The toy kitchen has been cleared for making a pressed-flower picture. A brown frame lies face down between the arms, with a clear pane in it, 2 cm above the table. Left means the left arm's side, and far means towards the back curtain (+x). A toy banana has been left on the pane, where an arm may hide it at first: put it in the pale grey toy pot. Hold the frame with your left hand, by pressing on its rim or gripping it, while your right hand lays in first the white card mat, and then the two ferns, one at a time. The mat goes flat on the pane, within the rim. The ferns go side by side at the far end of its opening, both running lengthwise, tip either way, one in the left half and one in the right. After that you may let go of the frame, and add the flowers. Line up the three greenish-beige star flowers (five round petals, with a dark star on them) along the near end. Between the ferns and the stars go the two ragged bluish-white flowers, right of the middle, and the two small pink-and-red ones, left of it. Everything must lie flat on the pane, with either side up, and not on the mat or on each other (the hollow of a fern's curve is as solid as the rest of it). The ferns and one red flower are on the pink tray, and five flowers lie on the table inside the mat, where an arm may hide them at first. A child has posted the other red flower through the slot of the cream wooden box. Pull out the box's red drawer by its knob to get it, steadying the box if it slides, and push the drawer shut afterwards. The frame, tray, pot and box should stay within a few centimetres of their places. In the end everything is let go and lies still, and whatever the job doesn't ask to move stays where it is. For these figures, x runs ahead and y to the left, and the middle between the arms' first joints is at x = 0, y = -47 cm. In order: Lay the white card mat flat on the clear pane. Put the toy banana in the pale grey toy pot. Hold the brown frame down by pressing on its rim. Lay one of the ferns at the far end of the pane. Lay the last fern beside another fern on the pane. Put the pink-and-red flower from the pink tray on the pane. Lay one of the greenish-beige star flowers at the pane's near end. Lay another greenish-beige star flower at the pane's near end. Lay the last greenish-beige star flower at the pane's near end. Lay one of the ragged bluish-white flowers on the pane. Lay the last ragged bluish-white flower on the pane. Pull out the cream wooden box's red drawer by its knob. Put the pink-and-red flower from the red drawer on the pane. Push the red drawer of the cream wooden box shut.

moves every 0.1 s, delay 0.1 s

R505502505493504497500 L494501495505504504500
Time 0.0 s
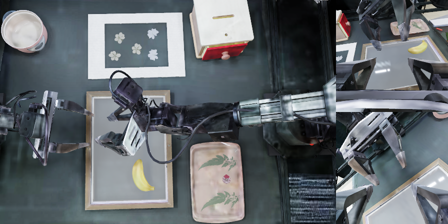C581 R466666266414551498469445423062 L461669266588546491512496599062

R509504509487507494500 L488501491511507508500
R512502514483510493500 L488500488514510511500
R512499518483512494500 L491498486513510511500
R512496518483513494500 L494497486512510512500
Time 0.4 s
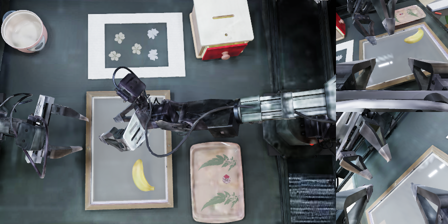C581 R469669267419558496458437435062 L456671262581557490523485596062

R512497517484512493500 L495498486512511512500
R511497517486511493500 L497498485511512512500
R510496517487512494500 L499498485509511512500
R508495517486513494500 L501499484509510513500
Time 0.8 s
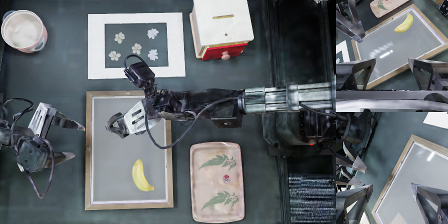C581 R474672272426567495441431458062 L453672257569571489540475588062

R507493517487513494500 L502501483509511514500
R505492518487514495500 L503500482509512514500
R505494519487514495500 L504500483508511514500
R504494518488515494495 L505500482508511514500
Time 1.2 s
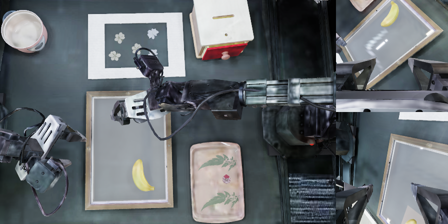C581 R477675277433574495428433481062 L452674252553584489557474578062

R504495518488515494495 L506501482508512514500
R503496517489515494500 L508501481507512514495
R503498519489516493500 L508501481507512515495
R503502519489516492500 L509501480507512515500
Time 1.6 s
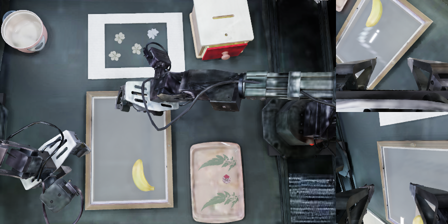C581 R480675281440580495420440507058 L453676246535593492573479564059

R503503518490516492500 L510501479506512514500
R502502518490516492500 L511501477505512514500
R502503518491517492500 L511502477505512514500
R502504518491517492500 L513502476505513514500
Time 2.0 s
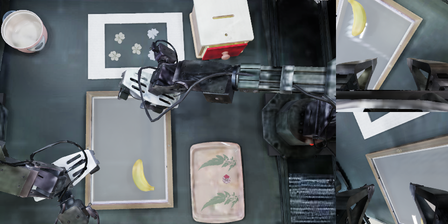C581 R482678286449586495417453531058 L456678239515599496586489550058

R502503518492517492500 L514502476505513514500
R501503519492517491500 L510498483502508509500
R501504519492518491500 L505496491500503504500
R500504518493518491500 L504494496
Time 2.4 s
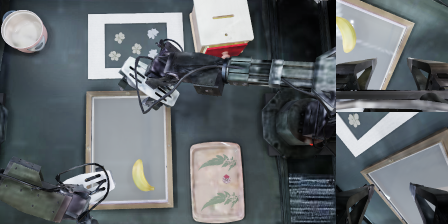C581 R483681291459591495422468553058 L459681233499600501593501537058

R500504518494518491500 L504493497
R500504518495519492495 L504493498
R500505519495519492495 L504493498
R500505519495519491500 L503495498
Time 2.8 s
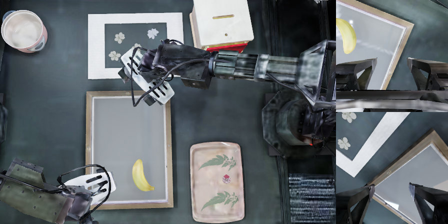C581 R484685295470595495433483572055 L459681232498600501593501537058

R500505519496519491500 L502497500
R499505519497520491500 L501497500
R499505518497520491500 L501498501
R498505519498520492500 L501498501
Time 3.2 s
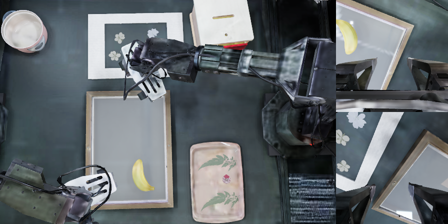C581 R484688300481598496451494587053 L460680232498600500593501537058

R499506519498520491500 L501498501
R499505519499519492500 L501498501
R499503517500516493500
R498501515501513495500 L501498501
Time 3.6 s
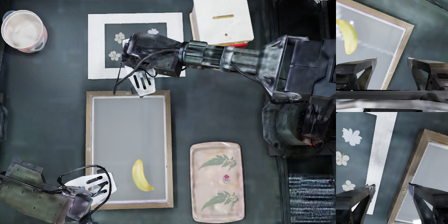C581 R484693304492600497472501596053 L460680232498600500593501537058

R498498511501508497500
R498497510501508498500
R498498511501509498500
R499499512500510497500
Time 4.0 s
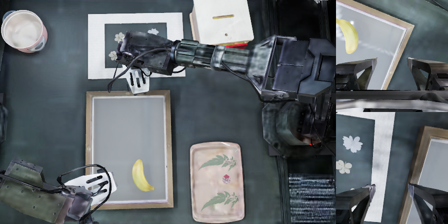C581 R484694306497600498483502599053 L460679232499600500593501537058

R499499512500511496500
R499497511501509498500
R499495509501505500500
R499494507
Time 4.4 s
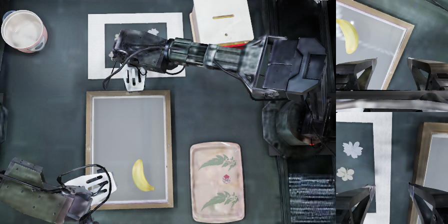C581 R484696308501600498493502600053 L460679232499600500593501537058

R499494506
R499493507
R499494506
R500495505
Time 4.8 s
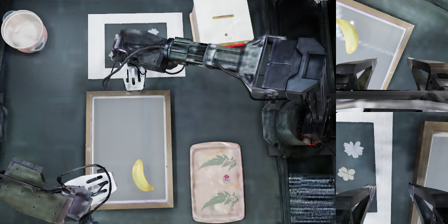C581 R483696308501600498494502600053 L460679232499600500593501537058

R500496503
R499496500
R499496500
R500497500
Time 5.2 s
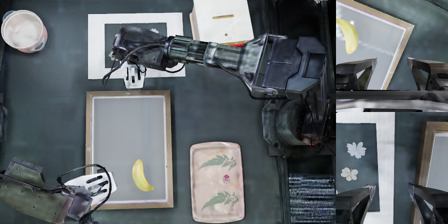C581 R484695309501600498495502600053 L460679232499600500593501537058

hold
hold
R499498500
hold
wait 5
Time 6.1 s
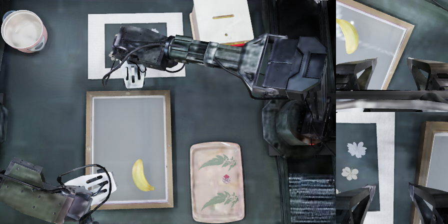C581 R483695309501600498495502600053 L460679232499600500593501537058

hold
R501508503 L514503500
R502516505500500499500 L529505501500499499500
R504520507 L533510503
R507526506499500497500 L536513505
R508530505499499496500 L539513505500499501500
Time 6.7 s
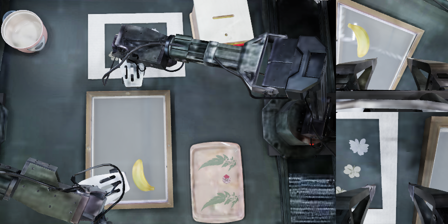C581 R482696311498600499495501600053 L469679232501600499593499537058

R508529504498499496500 L536512504
R508528502498500496500 L535515504500499500500
R508526501499500496500 L535517503
R507524499499500496500 L529516503
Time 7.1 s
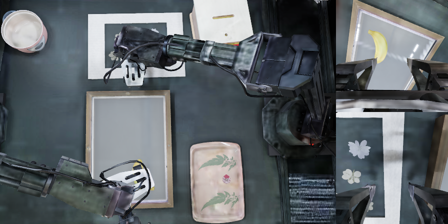C581 R482701313499600499495501600053 L482683233502600499593499538058

R508524498498500496500 L518521503
R508524498498500496500 L509525502
R508523498499500497500 L505525500
R507520498499500497500 L503518500
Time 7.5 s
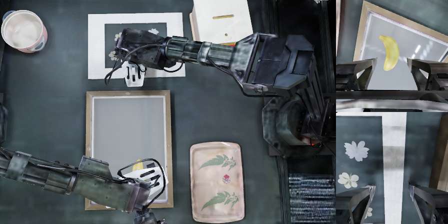C581 R482705313499600499495501600053 L488688234502600499592499538058

R508519498498500496500 L501516501
R508518497498499496500 L498517502
R508518497498500496500 L498518502
R509518497498500496500 L497518503
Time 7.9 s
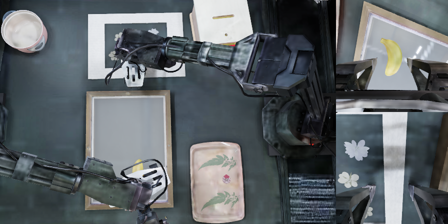C581 R482705313498600499495501600053 L490692234503600499592498538058

R509519497498500496500 L496517502
R508517497498500496500 L496517503
R508517497498500496500 L496516503
R508517498498500496500 L496514503
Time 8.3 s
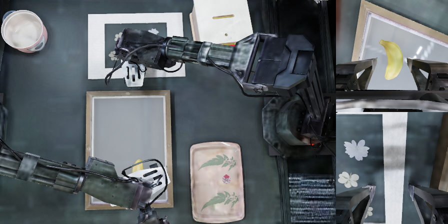C581 R482705313498600499495501600053 L490695234503600498592498538058

R508517498498500496500 L496511503
R509517497498500496500 L495510503
R509517497498500496500 L496509503
R508517498498500496500 L496509503
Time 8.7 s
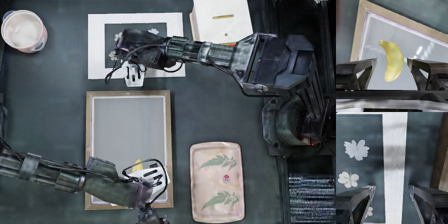C581 R482705313498600499495501600053 L490696234503600499593498538058

R508517498498500496500 L497506502
R509518497498500496500 L498502501
R509517497498500496500 L498502501
R509518497498500496500
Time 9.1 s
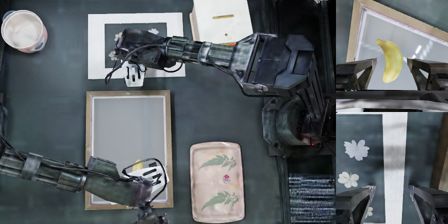C581 R482705313498600499495501600053 L489698234501600499592499538058

R508517498499500496500
R508517498499500496500
R508517497498499496500
R508517497498499496500
R508517498499500496500
R508517497498500496500
R508517497498500496500
R508517497498499496500
R507513497498500496500
R506510496498500497500
R505506496498500497500
R504503496498500497500
R504503496498500497495 L501499499500500499495
R502504497499500498495 L501500500500500500495
R500504498499499499490 L500500500500500500490
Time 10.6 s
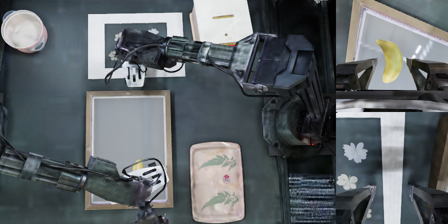C581 R483705312500600498495502600050 L489698234501600499592499538054

R500504498499499499490 L500499500500500500490
R500504498499500499490 L500500500500500500490
R500504499500500499490 L500499499500500500490
R501504499500500499490 L500499500500500500490
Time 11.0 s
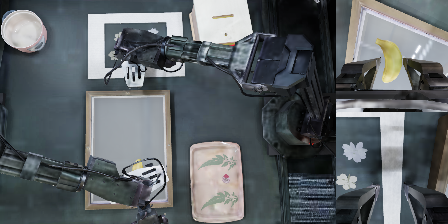C581 R483705312500600498495502600036 L489698234501600499592499538040

R501503499500500499490 L501499500500500500490
R501503498499499500490 L501500500500500500490
R502503498499500500495 L501500500500500500490
R501503499500500500495 L501500499500500499490
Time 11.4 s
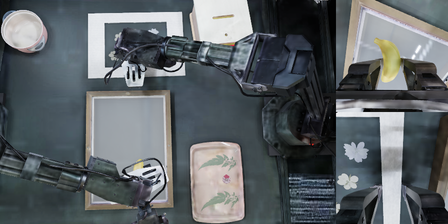C581 R483705313500600498495502600030 L489698234501600499592500538029

R502503498500500499495 L501500499500500499490
R502503499500500499505 L501500500500500500495
R503503499 L501499500500500500495
R501503498 L501484500500500500495
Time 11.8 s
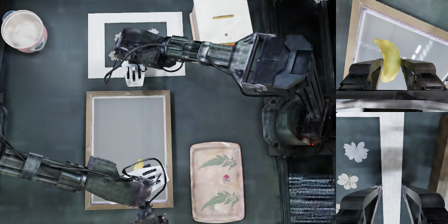C581 R483705313500600498495502600030 L489698234501600499592499538028

R501503498 L500470500500500500505
R501503498 L501458500
R502503499 L503462499
R501503498 L497462506499497497500
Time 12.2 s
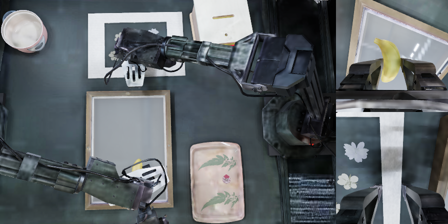C581 R483705313500600498495502600030 L488692235499600500592501538028

R501503498 L491461514499495498500
R501503498 L487458518499494498500
R501503499 L481471525499492499500
R501503498 L475483530499490499500
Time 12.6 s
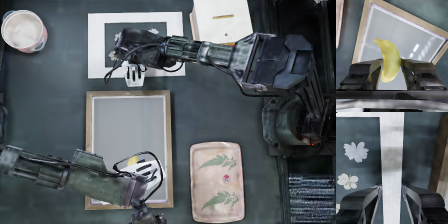C581 R483705313500600498495502600030 L485681239500600499591500542028

R501503499 L473490533499489499500
R501503499 L482493523499492499500
R501503499 L481495522500492499500
R501503499 L476498525500491500500
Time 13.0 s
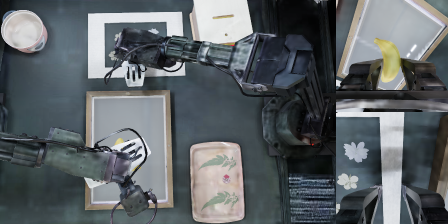C581 R483705313500600498495502600030 L478679249501600499585499552028

R501503498 L473496531500490500500
R501503499 L481496523500492500500
R501503498 L480498523500492500500
R502503498 L476499526500491500500
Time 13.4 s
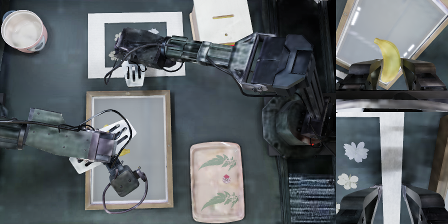C581 R483705313500600498495502600030 L471678257501600499580500561028

R501503499 L474498532500489499500
R501503499 L481499523500492500500
R501503498 L480499523500492500500
R501503498 L476500525500491501500
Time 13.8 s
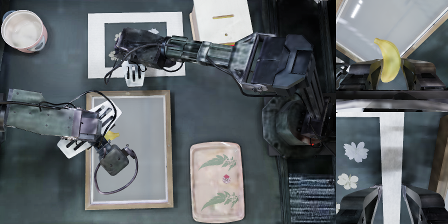C581 R483705313500600498495502600030 L463678266502600499573499569028

R501503498 L472500531500489500500
R502503499 L480501523500492500500
R502503499 L480502523500492501500
R502503498 L476502525500492501500
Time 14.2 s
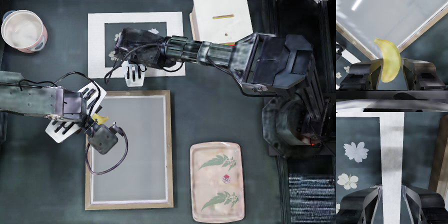C581 R483705313500600498495502600030 L456677275502600500565499576028

R501503498 L472502531500490501500
R502503499 L480502522500492501500
R502503498 L479502522500493501500
R501503498 L476503524500492501500
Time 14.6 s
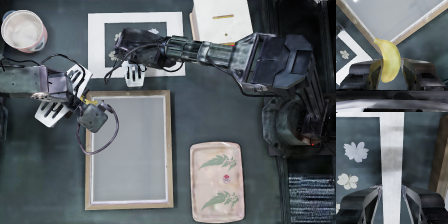C581 R483705313500600498495502600030 L449677284502600500556499583028

R502503499 L472503530499490501500
R501503498 L480503522499493501500
R501503499 L479503521499493501500
R502503499 L476503523499493501500
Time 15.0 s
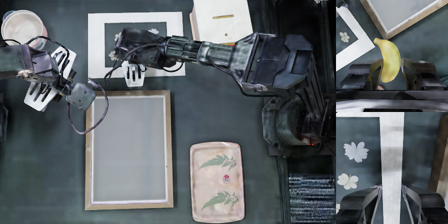C581 R483705313500600498495502600030 L441677294503600500547499588028

R501503499 L472504529499490502500
R501503498 L480504521500493502500
R501503499 L479504520500493502500
R502503499 L476504522499492502500
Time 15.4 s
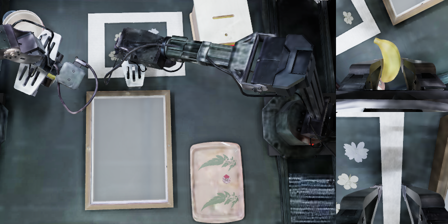C581 R483705313500600498495502600030 L434677303503600501538499592028

R501503498 L471504530499490501500
R501503499 L479504521499493501500
R501503499 L479504519499493501500
R502503498 L477505522499492502500
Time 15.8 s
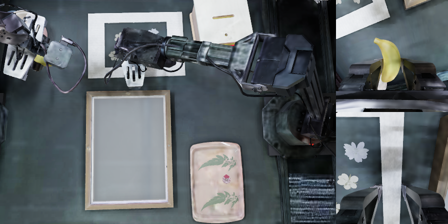C581 R483705313500600498495502600030 L426677312503600501528498596028

R501503498 L472505529498490502500
R501503499 L479505520498493502500
R501503498 L480505519498493502500
R501503499 L479505522498492501500
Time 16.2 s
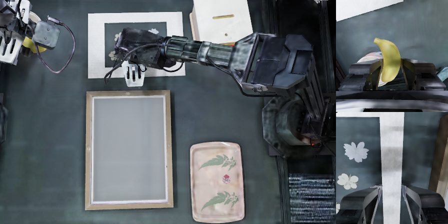C581 R483705313500600498495502600030 L419677320502600501518498598028

R501503499 L474505529499490501500
R501503498 L482504521499492501500
R501503499 L483506522499493501500
R501503498 L481507526499493501500
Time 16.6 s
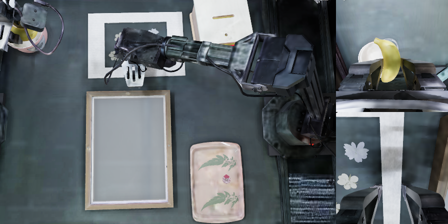C581 R483705313500600498495502600030 L411677328502600501508498600028

R501503498 L477508530499491501500
R501503498 L484520521499493501500
R501503499 L492532511498496501500
R501503499 L498526503
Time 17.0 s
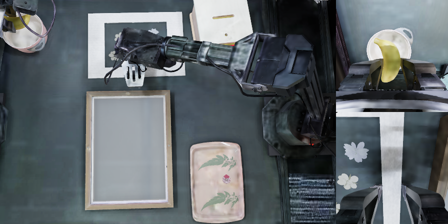C581 R483705313500600498495502600030 L404681337502600502498498600028

R501503499 L498527498
R501503498 L497528496
R501503499 L497529495
R501503499 L498521495
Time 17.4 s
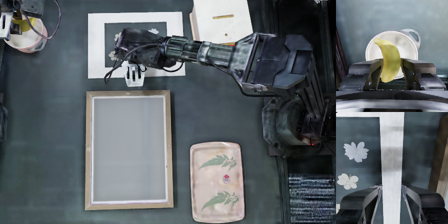C581 R483705313500600498495502600030 L404689339502600502498498600028

R501503498 L498518496
R501503499 L497518495
R501503499 L497518495
R501503498 L497516495
